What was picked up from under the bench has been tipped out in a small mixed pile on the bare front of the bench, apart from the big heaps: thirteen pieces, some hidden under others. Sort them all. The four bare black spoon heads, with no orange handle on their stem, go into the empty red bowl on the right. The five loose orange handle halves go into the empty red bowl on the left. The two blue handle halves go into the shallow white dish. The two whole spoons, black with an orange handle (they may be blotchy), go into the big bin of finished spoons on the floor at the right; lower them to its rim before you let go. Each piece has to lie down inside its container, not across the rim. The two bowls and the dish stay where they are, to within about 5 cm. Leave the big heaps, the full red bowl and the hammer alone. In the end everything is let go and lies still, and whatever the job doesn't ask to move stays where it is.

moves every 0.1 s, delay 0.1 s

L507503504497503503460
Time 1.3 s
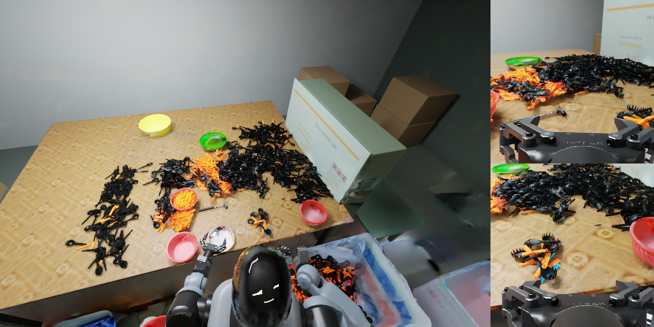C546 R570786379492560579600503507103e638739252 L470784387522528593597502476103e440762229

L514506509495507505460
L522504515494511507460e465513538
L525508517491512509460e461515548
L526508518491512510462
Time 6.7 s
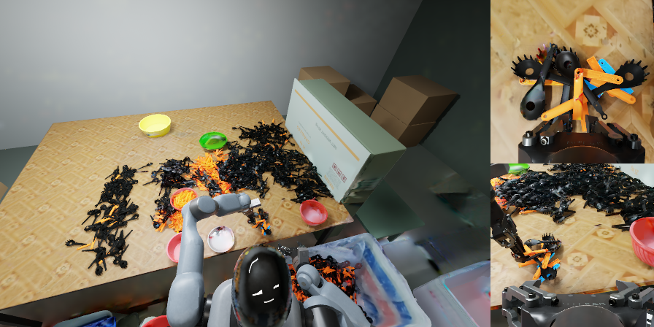C546 R570786379492560579600503507103e638739252 L527821424528596508528500404024e454692368

L500500500500500500476
L500500500500500500486
L500500500500500500487
L500500500500500500487
L500500500500500500487
L500494500
L500488500
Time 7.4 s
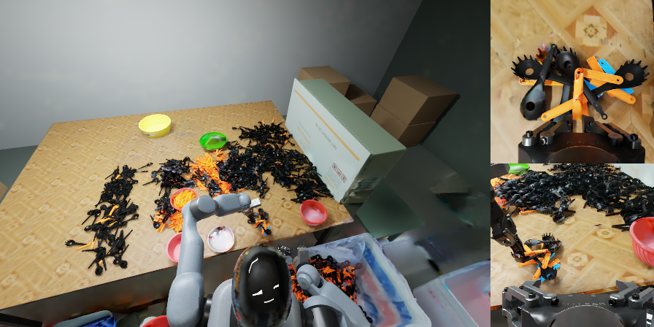C546 R570786379492560579600503507103e638739252 L527819424528596509527501404013e453690368

L497479499
L495473498
L494474497
L493478495
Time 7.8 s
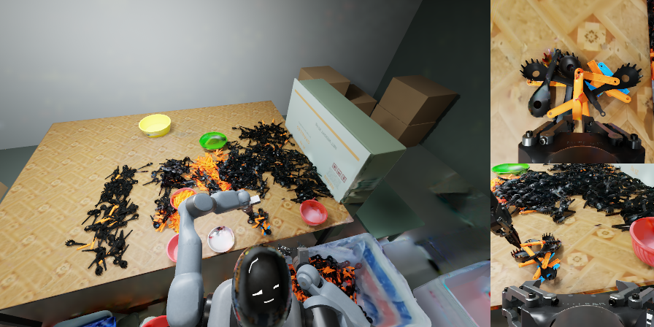C546 R570786379492560579600503507103e638739252 L525809424528596509528501404013e450685367

L495488495
L499496497
L501501497
L501501497
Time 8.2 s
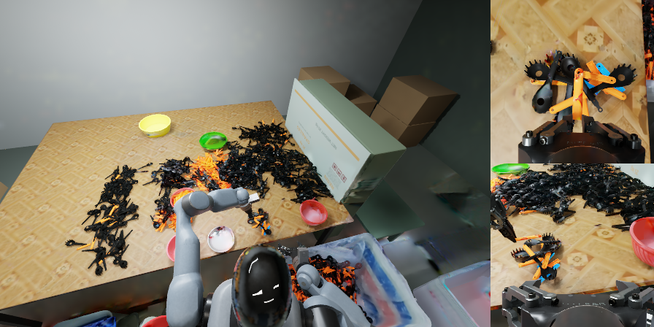C546 R570786379492560579600503507103e638739252 L524807424528596509528501404013e448682367

L501501497
L501500498
hold
hold
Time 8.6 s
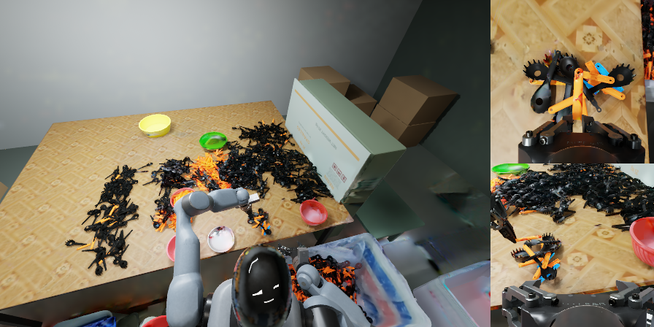C546 R570786379492560579600503507103e638739252 L524807423528596509528501404013e447682366

R500500500500500500460 L486498495500501501490
R500500500500500500460 L473496491
R500500500500500500460e508491507 L465494490500501502490
R500500500500500500460e509488509 L465494488
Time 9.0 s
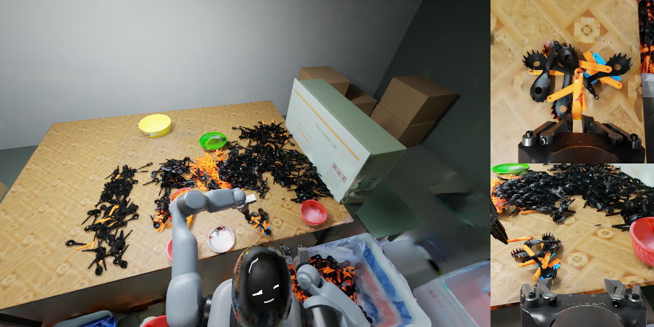C546 R570786379492560579600503507063e638738253 L515806420527596508527501404013e442678365

R501499500500500499462 L469494488500502502490
R500500500500500500475 L467495489e488478491
R500500500500500500489 L468494488499502501490e490477490
Re508489508 L465494489500502502490
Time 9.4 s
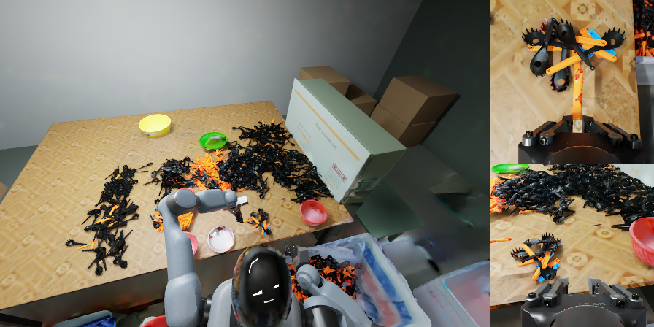C546 R571786379493560579600502507026e640736255 L502804415525597506524500403013e435672361

Re509488509 L466494489500501502490
L467494488500501502490
L467494489500502502490
L467494488
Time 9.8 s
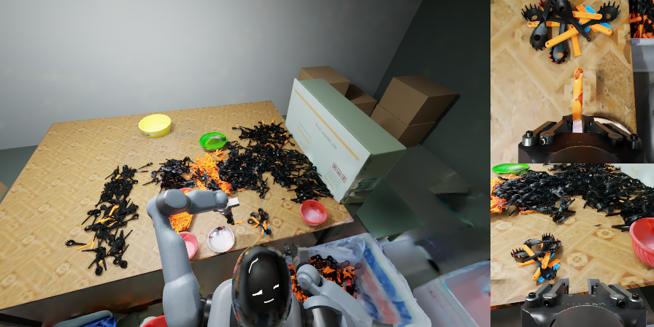C546 R571786379493560579600502508025e641734256 L488802410522597506522501403013e427666356

L467494488500501502490e486485487
L468494488499501502490e488485487
R496502505497502501500e498509512 L468493489499502502490
R492505509495504502500e491524520 L465494490
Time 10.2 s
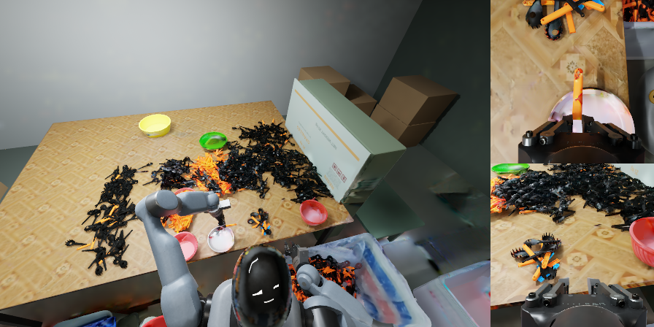C546 R570787379493562578600503506025e640737259 L475799405520598504520500402013e421661351

R490503513495504503500 L467494489500501501490
R489506514493506503500 L468495488500502502490
R488506518491508503500e480534540 L468494489
R485506518491507504500e483525546 L468495489500501501490
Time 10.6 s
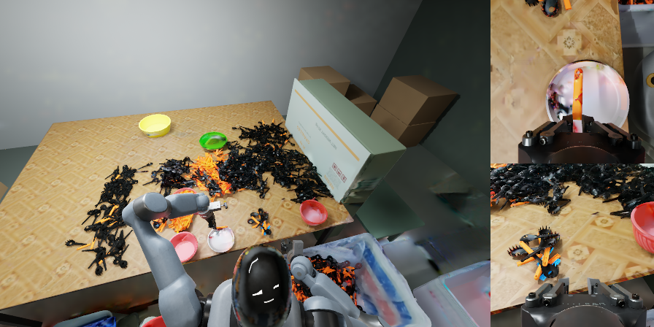C546 R565790384497571570600508496025e633750269 L462797400518598504518501402013e414658344

R487504520492506503500 L467496489500501502490
R486508518491507503500 L467496488
R487507519492507503500e482511545 L468496489500501501490e478500481
R486508518491507504500e489501548 L467498488500502502490e478502481
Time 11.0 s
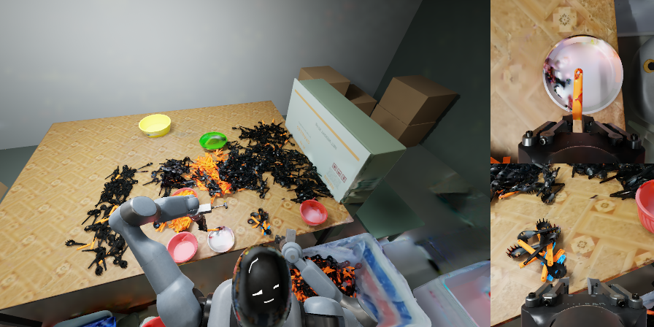C546 R559793390500580560598512485025e624758287 L448796395516599503516501401013e407656337

R489507520491508503500 L467498489
R487507519491508503500 L468498489499501501490
R487508518491508503500e515456561 L467498489
R494506521491507501500e513452558 L466498490500501502490
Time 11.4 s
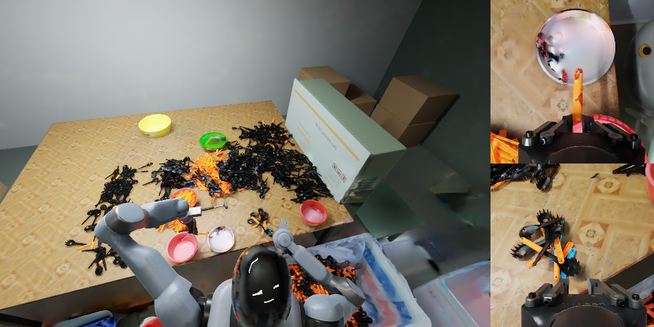C546 R552796396501588548595514472025e620754307 L435795390514599502514500401013e400656329

R493505521492507501500 L466499490
R491506520491508502500 L468499490500501502490e482504479
R488508518490508503500e488476538 L466500489e480507477
R492507520492508502500 L468500491501501501490
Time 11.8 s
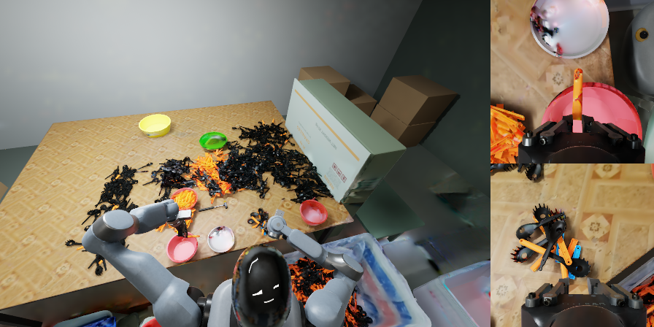C546 R547799403502594535591513460025e619741325 L422795384512599501512500401013e395657323

R490508520491508503500 L470510493
R488510518489508503500e480483530 L474521493500501502490
R491507519491508502500e482481528 L476524493e487521495
R492506520492508502500 L486527496e487526499
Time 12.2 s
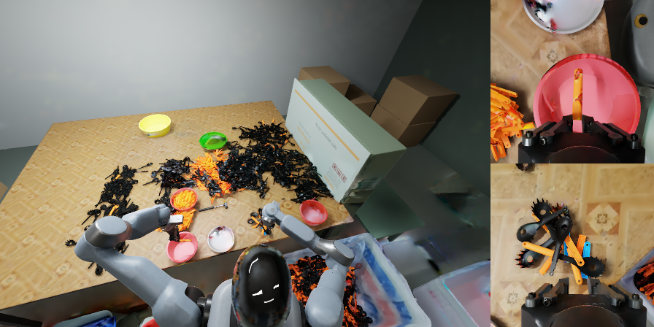C546 R541802409501598521586510450025e611735336 L411802381509600501510500400013e391661320

R491507517492508503500 L495529500
R492507514493507502500 L498526501
R495505512494505502500e488483516 L497521501
R499503507497503501500e496481512 L498511502
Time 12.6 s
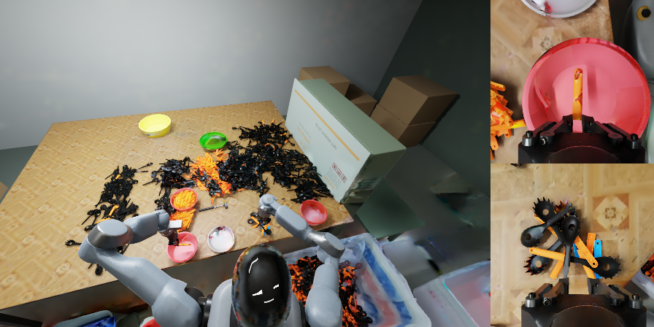C546 R536805414498599510581508442025e604732343 L410813380510600501511500401013e389668322

R502502508498503500500 L499509503
R498503506497502500500 L499510504
R497503506497502500500 L498511501e499509503
R497502505498502501500 L498509502e498508502
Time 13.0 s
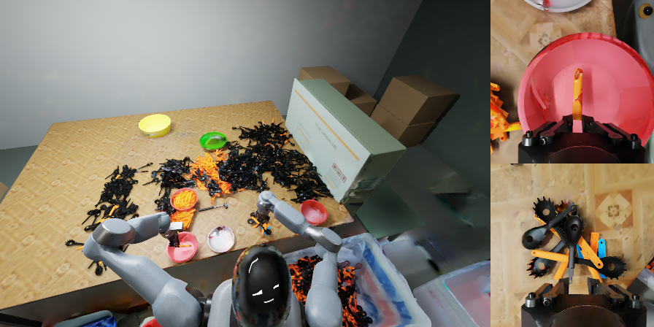C546 R536806416498600507579506439025e601728347 L410817380510600501510500401013e389671324

R498502504498502501500e496493505 L498507502
R498501504498502501500e495492506 L498507502
R499501506 L499507502
R498502505498502500500 L499507502
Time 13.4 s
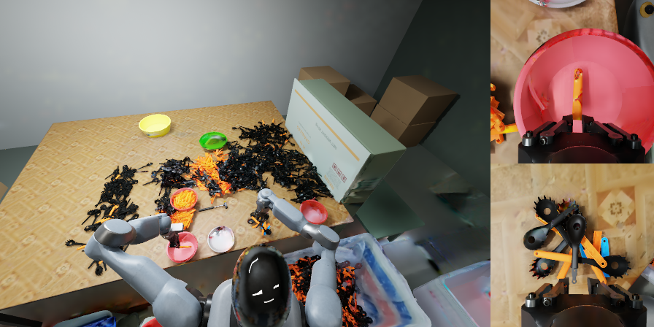C546 R535806418497600504577505437025e598726348 L410820380510600501511500401013e389673325

R498501503 L499504503
L498501503
L499499503
L499499502
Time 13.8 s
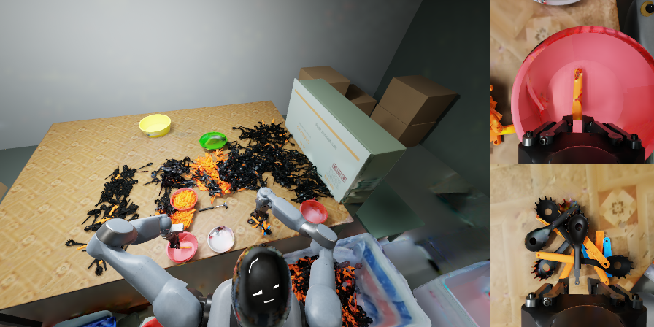C546 R534807418497600503576504436025e597726349 L410821380510600501511500401013e389674326

L499500502
L499500502
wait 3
R500511500 L500500500500500500514
R500520500 L500500500500500500511
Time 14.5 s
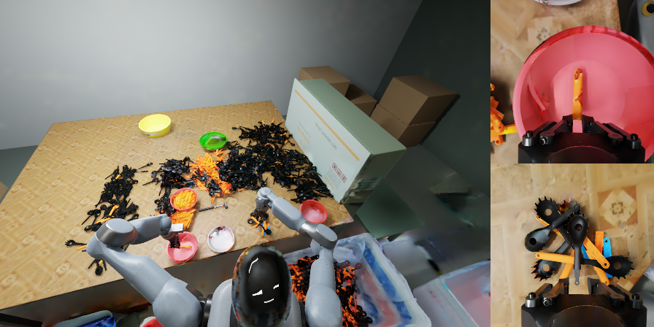C546 R534807419497600503576504436025e596727349 L410821380510600501511500401014e389674326

R500520498 L500500500500500500508
R499516499 L500494500
R499513501 L500488500
R499513499 L501488499
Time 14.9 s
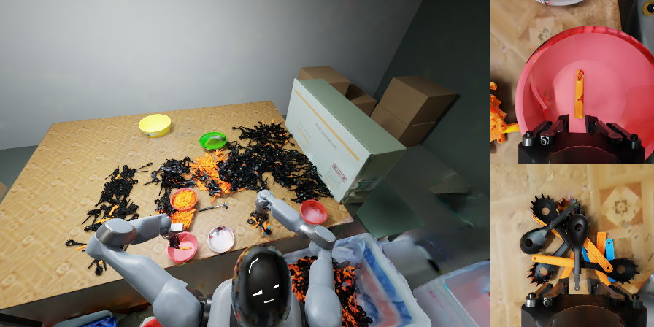C546 R534814419497600503576504436025e595729349 L409818381509600502511501401023e389673325

R499512499 L501491498
R498509500 L501493497
R499508500 L501494498
R499508500 L501494498
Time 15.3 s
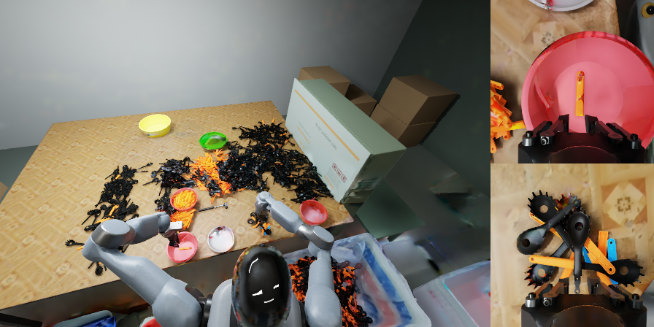C546 R534817419497600503576504436025e594730348 L409815381509600502511501401023e388671323

R499509499 L500493498
R499509499 L500494498
R499505500 L501497497
R499502500 L501499497
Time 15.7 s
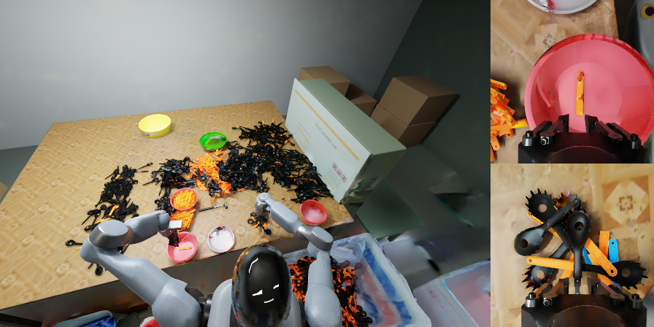C546 R534820419497600503576504435025e594731348 L409813381509600502511501401023e388670322

L501500497
L500500498
L500500498
L500501498
L500501498
L501500499
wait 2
